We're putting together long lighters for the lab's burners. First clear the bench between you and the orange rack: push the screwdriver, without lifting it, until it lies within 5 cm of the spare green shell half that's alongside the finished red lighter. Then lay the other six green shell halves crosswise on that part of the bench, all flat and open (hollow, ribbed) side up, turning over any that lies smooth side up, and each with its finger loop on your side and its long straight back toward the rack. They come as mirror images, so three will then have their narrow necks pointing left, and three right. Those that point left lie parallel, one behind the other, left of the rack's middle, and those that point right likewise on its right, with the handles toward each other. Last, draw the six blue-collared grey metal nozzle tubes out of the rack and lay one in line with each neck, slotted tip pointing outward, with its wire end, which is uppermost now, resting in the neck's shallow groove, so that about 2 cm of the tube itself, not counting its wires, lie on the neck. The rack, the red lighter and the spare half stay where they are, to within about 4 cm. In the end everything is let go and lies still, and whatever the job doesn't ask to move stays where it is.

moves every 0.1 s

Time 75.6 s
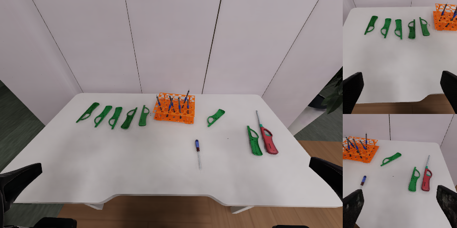C545 R573549273495549587599495509100 L425556271502561579600499498099

R497497507495495496500
R494495514491490492500
R488493527485483487491
R484493537482478483491
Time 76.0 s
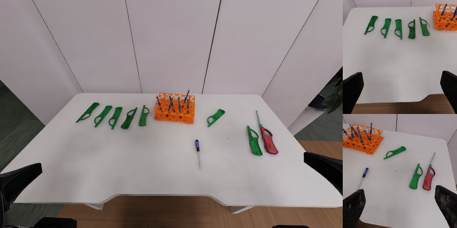C545 R571548278489561578597489522094 L425556271502561579600499498099

R478498545482475482490
R474503548483473481493
R469513550483472481491
R467519550484471481494
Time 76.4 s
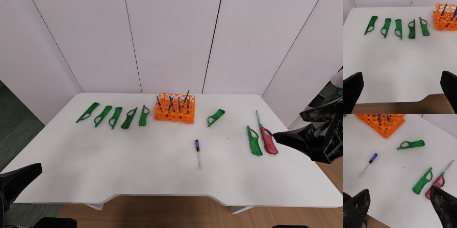C545 R563549291482578560584481550082 L425556271502561579600499498099

R462529548485470481492
R459536546485469482494
R456544540486470483492
R456550535486470484495
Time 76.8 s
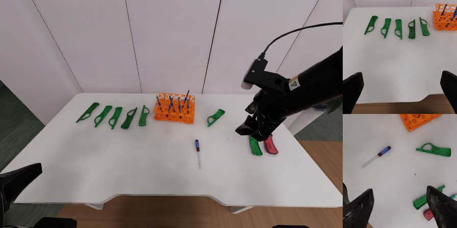C545 R547564308484593532554482582071 L425556271502561579600499498099

R457555528487471485493
R458558523488472486495
R460562515489472487493
R461564510489473488495
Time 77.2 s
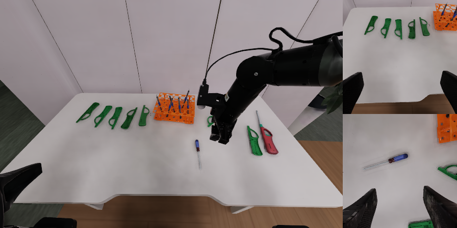C545 R533585314491599511524491597062 L425556271502561579600499498099

R466561504490475490495
R471557500491478491500
R480544499494482493500
R485534498496486494500
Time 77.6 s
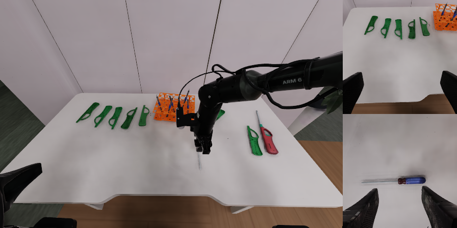C545 R523603313499600499501501600058 L425556271502561579600499498099

R492519500498491497500
R497509501499495498500
R500503502
R500502502
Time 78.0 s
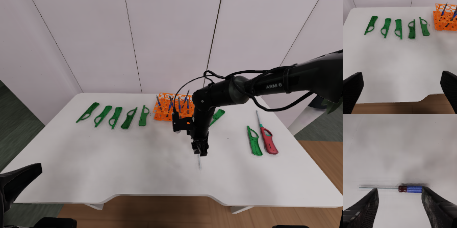C545 R522606313500600498496502600058 L425556271502561579600499498099

R501502501
R502502500
R501501500
hold
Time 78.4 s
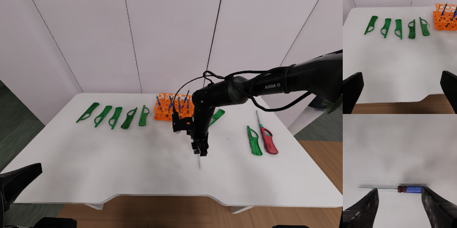C545 R522606313501600498495502600058 L425556271502561579600499498099

hold
hold
hold
R498510501
R496519502500499500500
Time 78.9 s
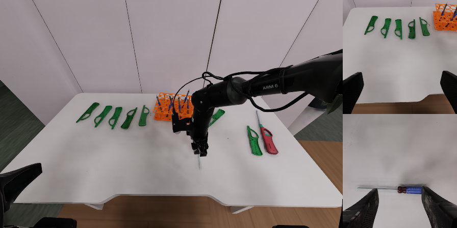C545 R522608313502600497495503600058 L425556271502561579600499498099

R496526503
R496527504501498501500
R504518503501496501500
R512509501501494501500
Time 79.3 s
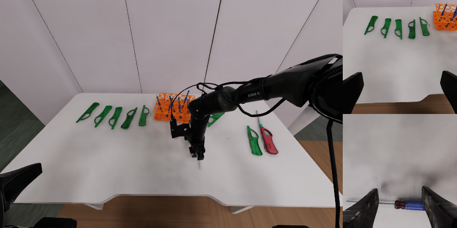C545 R521615314501600498492502600058 L425556271502561579600499498099

R521504499500488500500
R526501500500482500500
R528498503501478500500
R530497505501476501500
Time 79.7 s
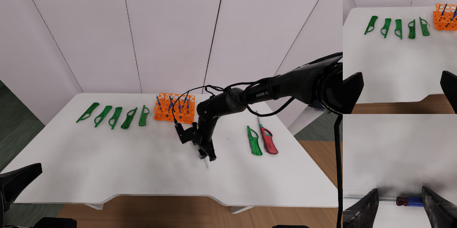C545 R529617313502600497470504595058 L425556271502561579600499498099

R535497509501477501500
R539497512501477501500
R541497515501482501500
R541497517501486501500
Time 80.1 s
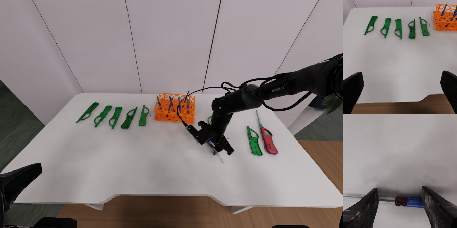C545 R541617317502600497448504585058 L425556271502561579600499498099

R540496518501492501500
R539496519501496501500
R538496521501503501500
R538496523501507501500
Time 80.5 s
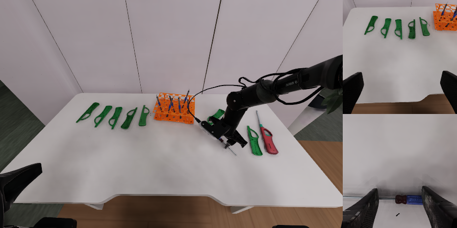C545 R554616325502600499444502582058 L425556271502561579600499498099

R538498520500514501500
R539500516499519501500
R535501512498523501500
R532500509498526501500
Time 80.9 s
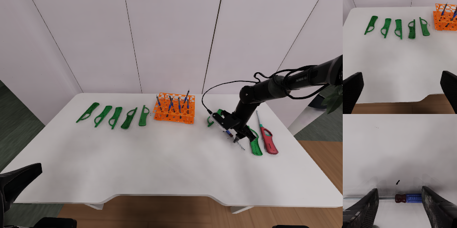C545 R567616331502600500459501591058 L425556271502561579600499498099

R527500506499528502500
R523500503499527502500
R515500500499520502500
R513500499499519501500
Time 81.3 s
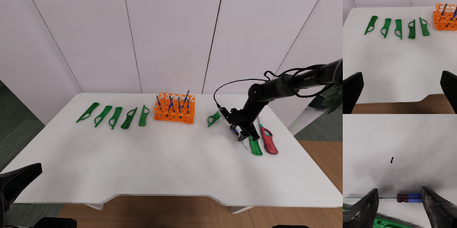C545 R574616333501600500482500598058 L425556271502561579600499498099

R512501499498518501500
R512501499499519501500
R510500498499514501500
R508500498499513501500
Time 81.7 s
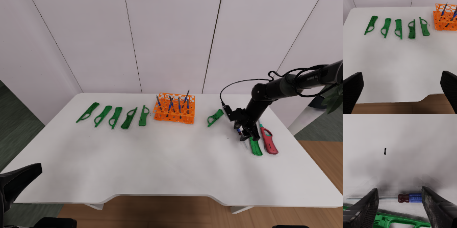C545 R577616334502600499497501600058 L425556271502561579600499498099

R509500498499513501500
R509500497499515501500
R510500497499515501500
R508500497499513501500
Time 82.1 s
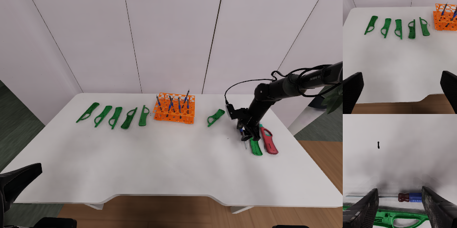C545 R579616334502600499509501600058 L425556271502561579600499498099

R505500497499509501500
R503500497499506501500
R502500497499504501500
R502500497499503501500
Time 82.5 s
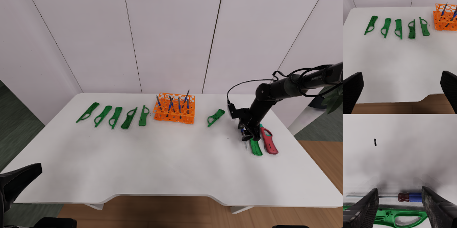C545 R580616334502600499512501599058 L425556271502561579600499498099

R501500498499503501500
hold
hold
hold
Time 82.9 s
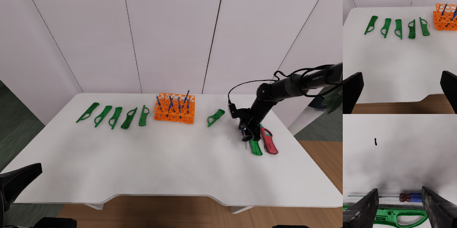C545 R580616333501600498515502599058 L425556271502561579600499498099

hold
R497490500
R493479500
R491473504501506501500
R490470510504512501500
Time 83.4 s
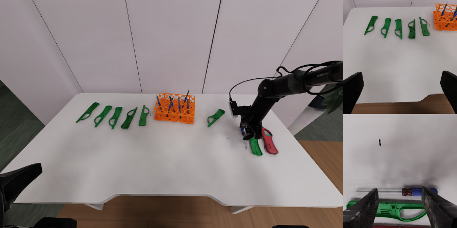C545 R580611333500600497520503598058 L425556271502561579600499498099

R488478516505522501500
R486485519506531501500
R485491521507536502500
R485495521507538502500
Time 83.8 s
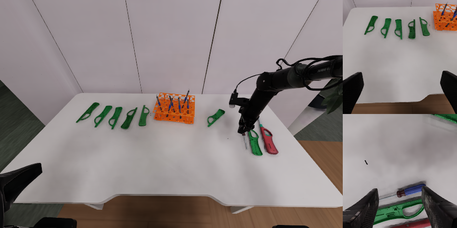C545 R576607338499600502552499585058 L425556271502561579600499498099

R485497522507538502495
R485499524508539502495
R486499524508539501500
R487499524508538501500
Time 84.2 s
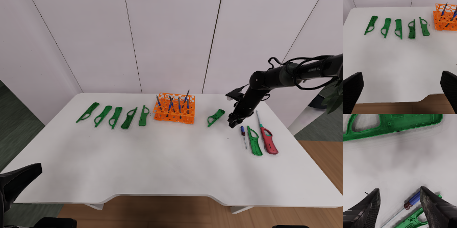C545 R572607344500600508585496553054 L425556271502561579600499498099

R488499525507538500500
R488499525508537501500
R488499524508538501500
R488499523508538500500
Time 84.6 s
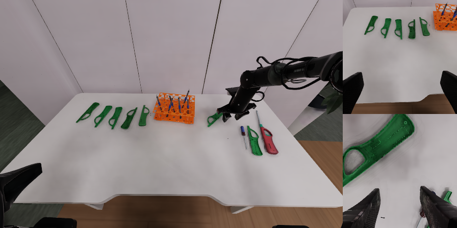C545 R569607351504599513599495510054 L425556271502561579600499498099

R488498524508538500500
R488498523507537500500
R488498522506537501500
R488499521506538501500
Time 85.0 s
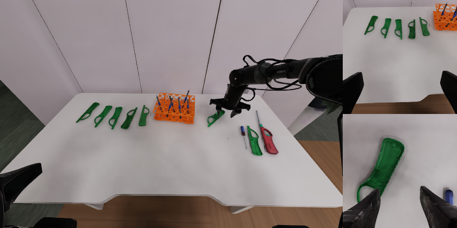C545 R565607358509598517594497465054 L425556271502561579600499498099

R489499519506537500500
R489499518506535500500
R491498515505528499495
R493498512504521499495
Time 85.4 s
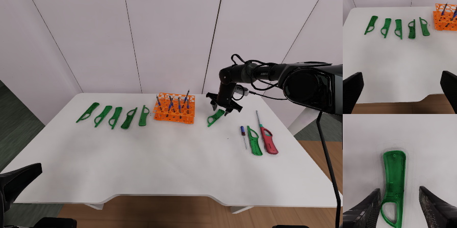C545 R562608363515597516573500432050 L425556271502561579600499498099

R496498507503511499500
R498498504502504499500
R499498503
R499498503
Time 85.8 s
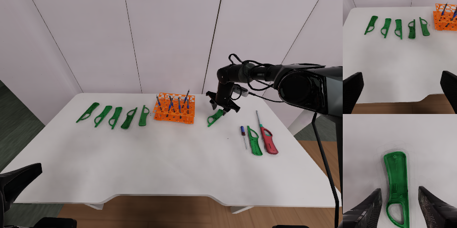C545 R562608364516597516567501426049 L425556271502561579600499498099

R500498502
R499498502
R499498502
R499499502
hold
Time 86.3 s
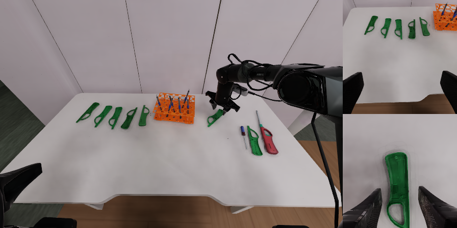C545 R562607364517597517568501427049 L425556271502561579600499498099

hold
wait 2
R499510501
R497519501
R498523500
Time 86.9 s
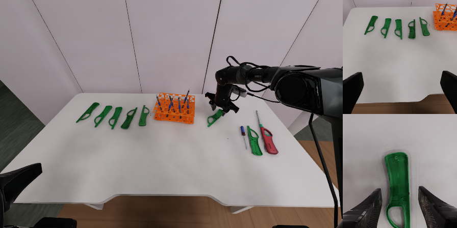C545 R562610365517597517568500427049 L425556271502561579600499498099

R498523500
R499517499
R500513499
R500508499
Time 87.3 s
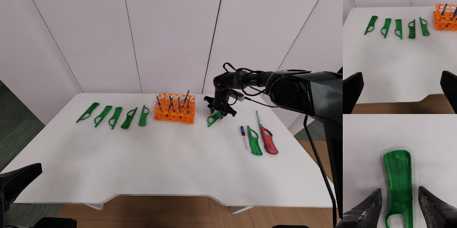C545 R561615365517597517568500427049 L425556271502561579600499498099

R500505499
R500503498
R500502498
R500503498
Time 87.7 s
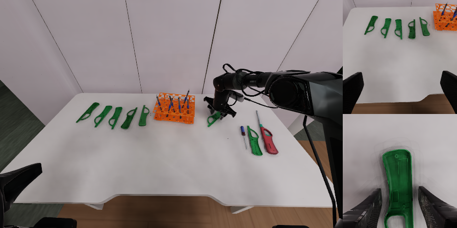C545 R561616365517597517568500427049 L425556271502561579600499498099

hold
hold
hold
R500500500500499499474
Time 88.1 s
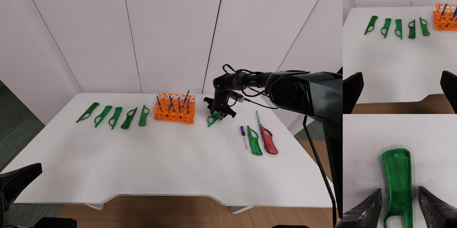C545 R561617364517597517568500427049 L425556271502561579600499498099

R500499500500499499474
R500499500500500500487
R500500500500500500492
R500500500500500500492
R500500500500500500492
R500490500
R500481500
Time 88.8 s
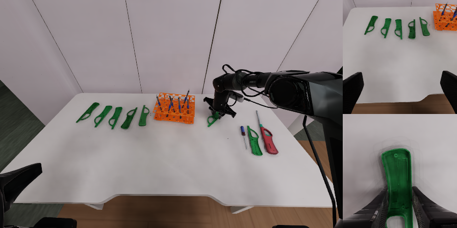C545 R561616364518597517569500427031 L425556271502561579600499498099

R500472500
R500465501
R498472502
R498482502
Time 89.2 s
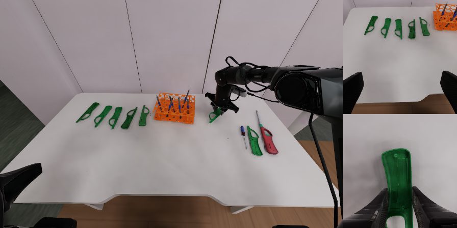C545 R562609364519597517569500427031 L425556271502561579600499498099

R497491501
R497493500
R497493501
R497494501
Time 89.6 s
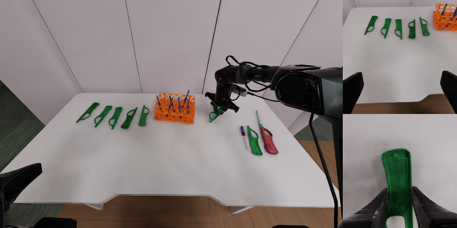C545 R562609364519597517569500427031 L425556271502561579600499498099

R498494501
R499495501
R500497501
hold
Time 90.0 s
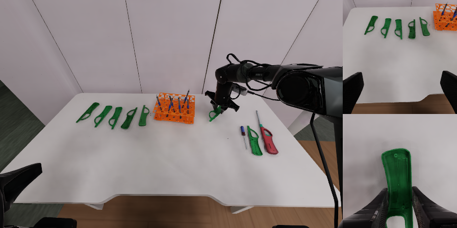C545 R561607365518597518569501427031 L425556271502561579600499498099

hold
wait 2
R495500489500492500490
R491500477500483500490
R484500463500471500490
